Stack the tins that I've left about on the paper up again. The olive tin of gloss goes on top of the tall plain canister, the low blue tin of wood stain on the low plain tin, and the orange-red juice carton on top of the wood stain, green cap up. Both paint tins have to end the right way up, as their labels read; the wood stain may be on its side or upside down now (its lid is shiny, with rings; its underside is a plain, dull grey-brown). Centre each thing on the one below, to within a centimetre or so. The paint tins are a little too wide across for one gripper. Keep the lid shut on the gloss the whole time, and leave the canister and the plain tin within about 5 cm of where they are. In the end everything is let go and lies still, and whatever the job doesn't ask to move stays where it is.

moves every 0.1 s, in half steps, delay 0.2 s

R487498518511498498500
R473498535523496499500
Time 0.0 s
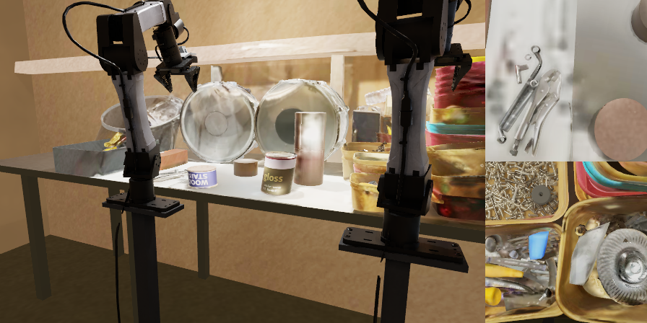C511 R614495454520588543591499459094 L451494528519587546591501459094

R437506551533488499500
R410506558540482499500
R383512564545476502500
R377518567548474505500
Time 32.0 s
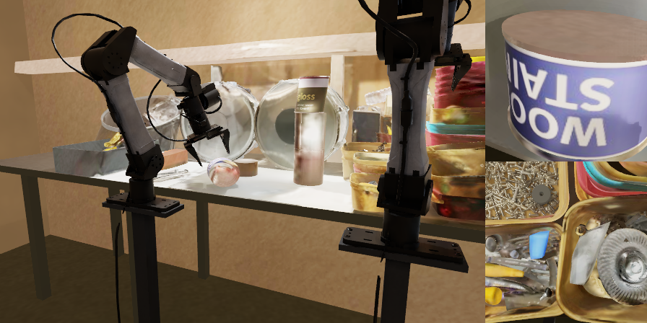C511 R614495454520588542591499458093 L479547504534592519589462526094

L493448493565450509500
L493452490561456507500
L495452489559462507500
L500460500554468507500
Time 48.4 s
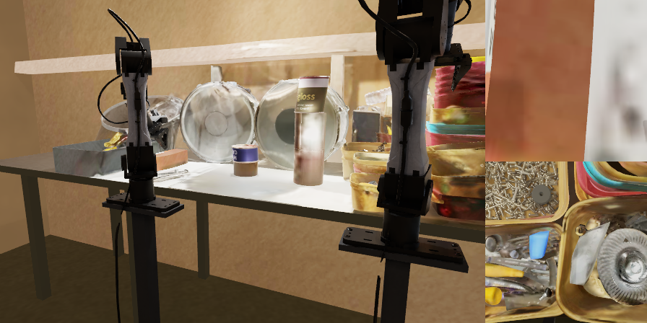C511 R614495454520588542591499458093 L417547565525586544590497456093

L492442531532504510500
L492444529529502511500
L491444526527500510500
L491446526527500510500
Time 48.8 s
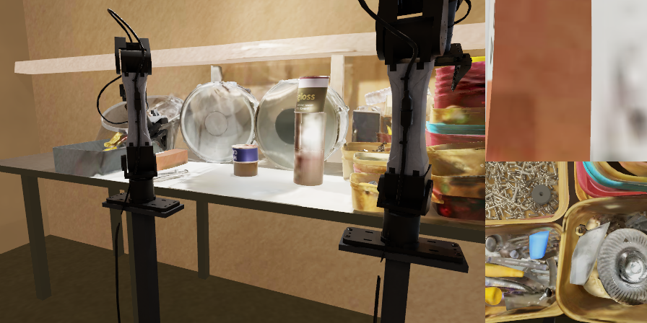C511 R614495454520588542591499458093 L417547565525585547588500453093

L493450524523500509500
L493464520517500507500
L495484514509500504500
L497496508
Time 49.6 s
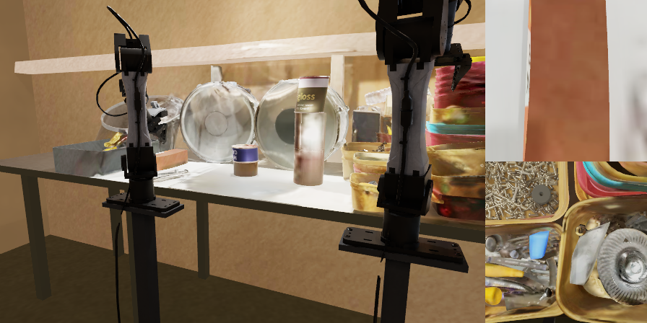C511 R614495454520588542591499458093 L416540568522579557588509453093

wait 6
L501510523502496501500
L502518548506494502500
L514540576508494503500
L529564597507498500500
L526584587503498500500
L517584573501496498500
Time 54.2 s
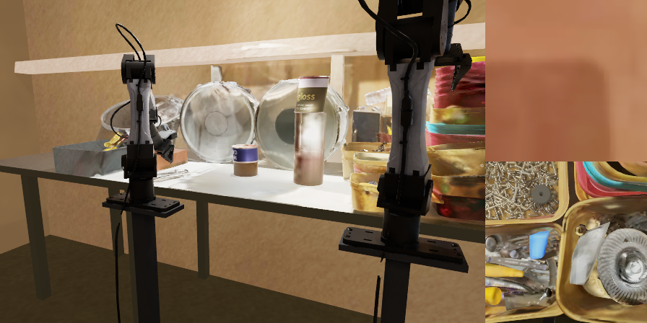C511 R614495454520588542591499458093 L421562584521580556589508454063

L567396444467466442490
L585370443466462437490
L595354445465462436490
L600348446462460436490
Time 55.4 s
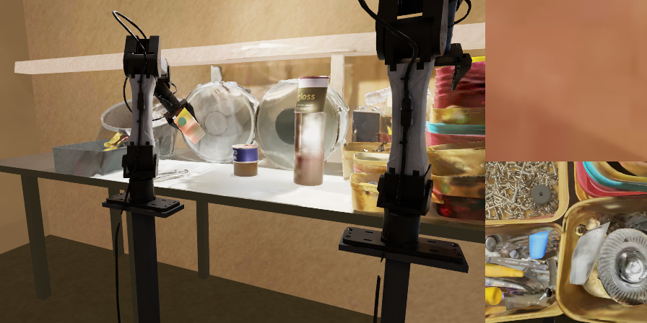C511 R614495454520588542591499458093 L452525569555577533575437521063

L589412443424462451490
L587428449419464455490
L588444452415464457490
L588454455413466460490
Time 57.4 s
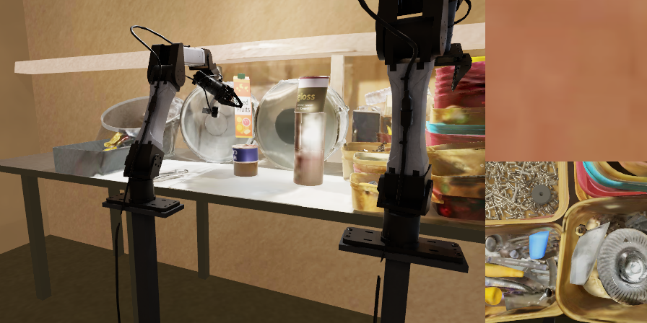C511 R614495454520588542591499458093 L502507554583555490511502599063

L506488485490502493490
L506490485492502494490
L504492488493502495490
L501494491494502498490
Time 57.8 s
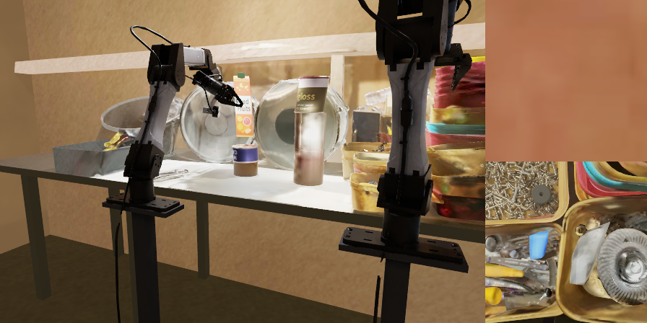C511 R614495454520588542591499458093 L502506554584554489511503599063

L500498493
L499500494
hold
hold
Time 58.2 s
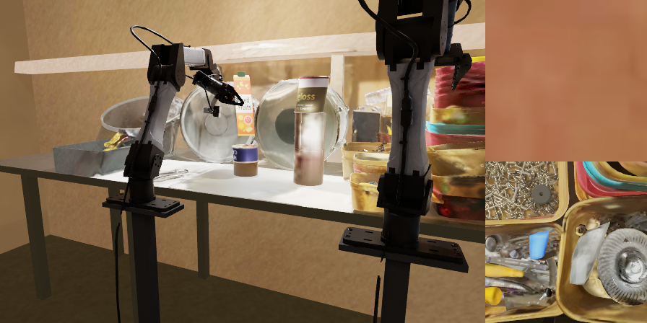C511 R614495454520588542591499458093 L503505553585552487512505599063

hold
hold
hold
hold
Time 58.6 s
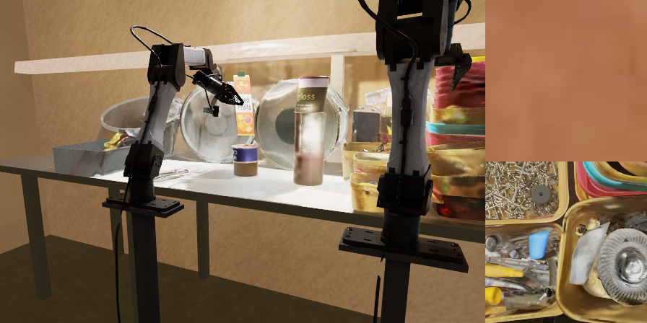C511 R614495454520588542591499458093 L503505552584552487512506599063

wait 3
L503510507506500499490
L504522512510500500490
L505532511510500500490
L504538508507500500490
L501530506508500499490
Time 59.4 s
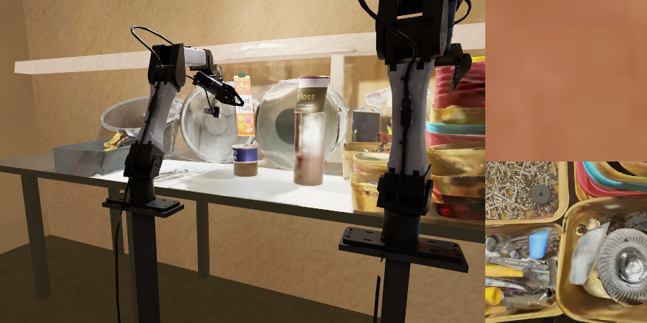C511 R614495454520588542591499458093 L503507553584552486512506599063

L499520504511498498490
L499516502510498500490
L497508500511498498490
L497496498511498498490
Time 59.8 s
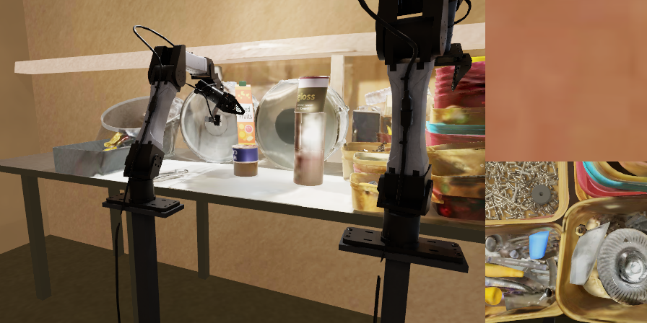C511 R614495454520588542591499458093 L504514553584552485512509599063

L495502497510498500490
L497500498509498501490
L496500499507498500490
L496500499506498502490
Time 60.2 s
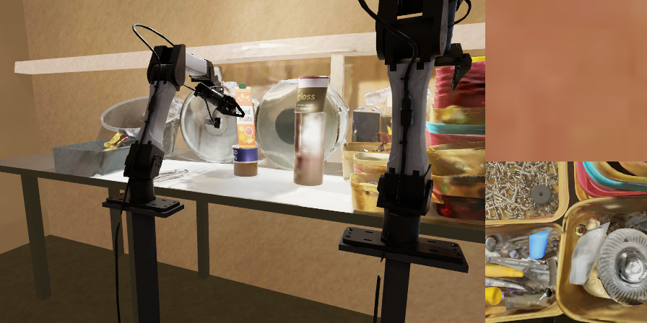C511 R614495454520588542591499458093 L504515553584552485513508599063

L496500499506498502490
L496500499506498502490
L496500499506498502490
L497500500506498502490
hold
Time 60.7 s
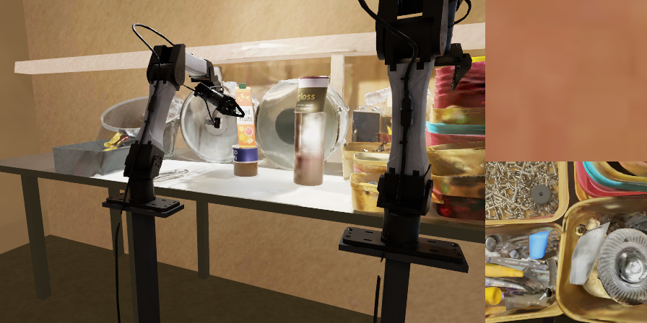C511 R614495454520588542591499458093 L504515553584552486513507599063

hold
hold
hold
hold
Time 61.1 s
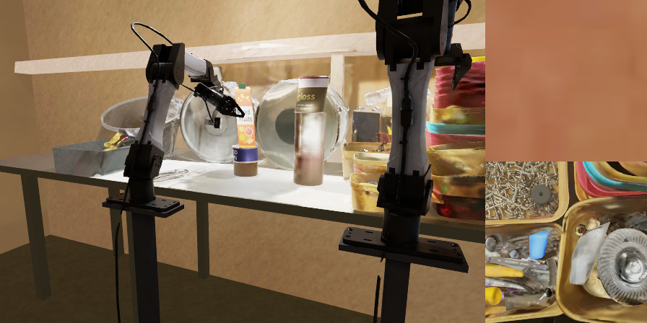C511 R614495454520588542591499458093 L504516552585551486512506599063

L496500502
L496500502
L496500502
hold
hold
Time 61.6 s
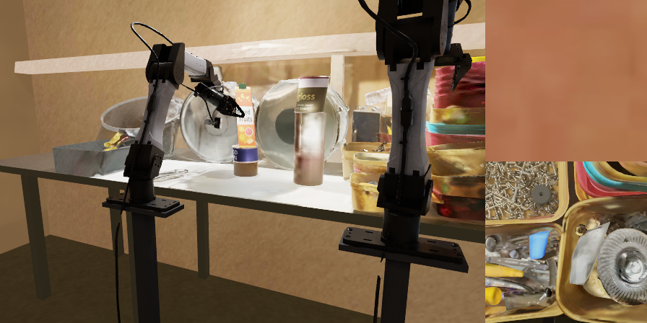C511 R614495454520588542591499458093 L504516552584552487512505599063

hold
hold
L498500499500500500532
L500500500500500500532
L501498498498502499521
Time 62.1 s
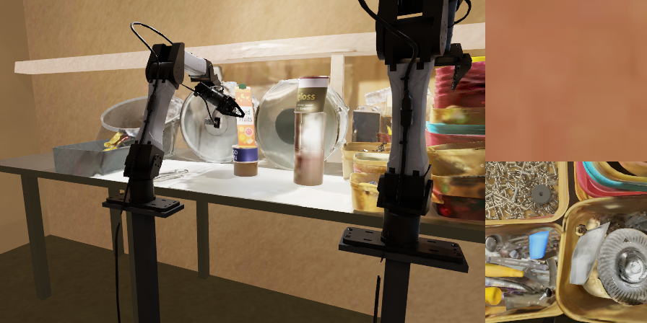C511 R614495454520588542591499458093 L504516553584553488512505599068

L503492495
L502490497
L504490498
L496490495
L490488493498504496500
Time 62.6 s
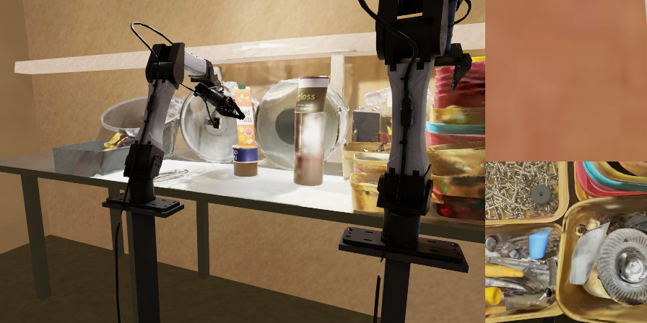C511 R614495454520588542591499458093 L503517553583554488511504599093

L483488493
L479488495
L471492496
L468494497
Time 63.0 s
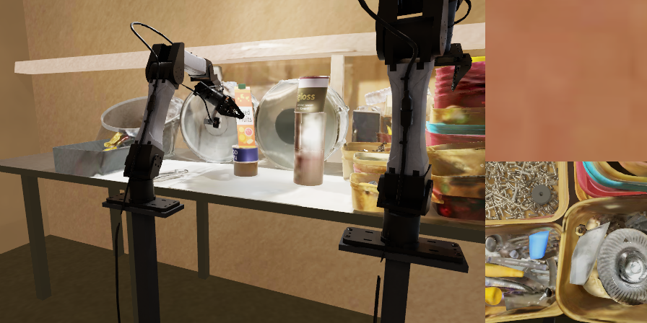C511 R614495454520588542591499458093 L503516552583554487513503599093

L461492492495504497500
L456490489494506498500
L444488502495502497500
L437496516493496495500
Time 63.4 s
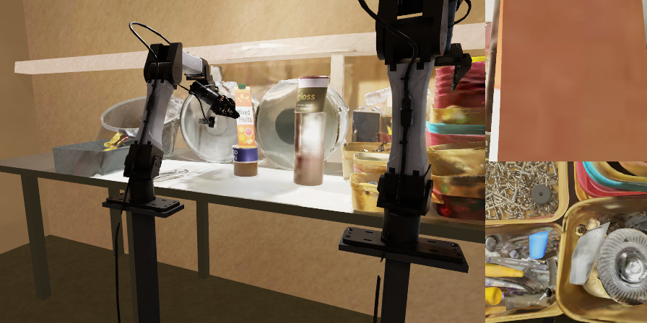C511 R614495454520588542591499458093 L498515552583554487514502599093

L452502512492494497500
L472506502490494497500
L496500458487498498500
L505490417487500498500
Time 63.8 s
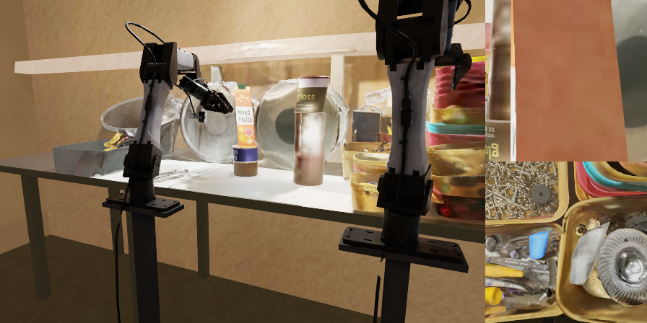C511 R614495454520588542591499458093 L489511554584554491512498599093

L511476395490500497500
L516456398
L519462418
L519480435495500497500
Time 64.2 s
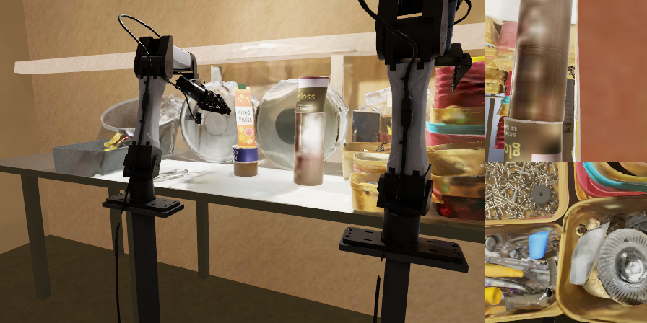C511 R614495454520588542591499458093 L488510542583554488512503599093

L514498466492500497500
L509506487491500499500
L507508497494498498500
L504506498494498498500
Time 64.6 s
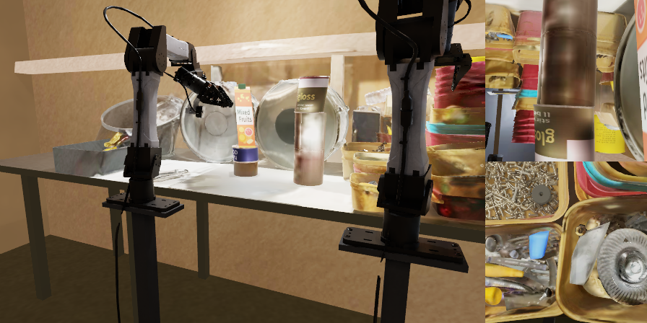C511 R614495454520588542591499458093 L490505532584554488513501599093

L504506498494498498500
L505506496494498498500
L505504496494500498500
L505500496
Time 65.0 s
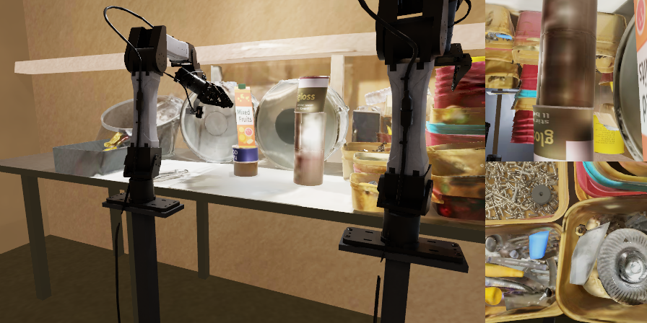C511 R614495454520588542591499458093 L490506532584553488512502599093

L504498498
hold
hold
hold
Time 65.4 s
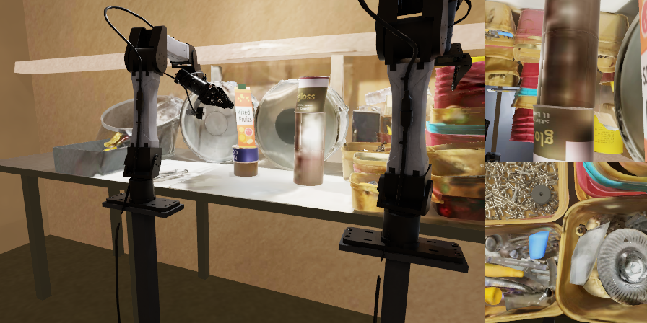C511 R614495454520588542591499458093 L491506532584553488512504599093

hold
hold
hold
hold
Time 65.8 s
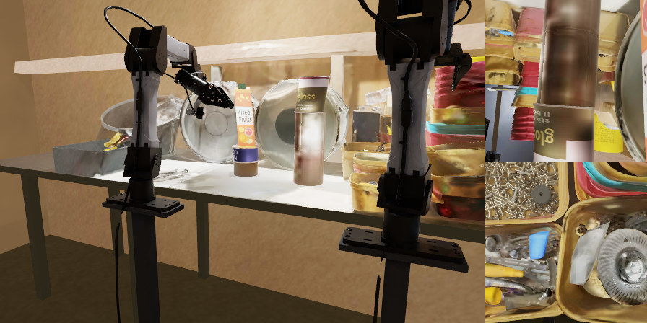C511 R614495454520588542591499458093 L491506532584552488512504599093

hold
hold
hold
hold
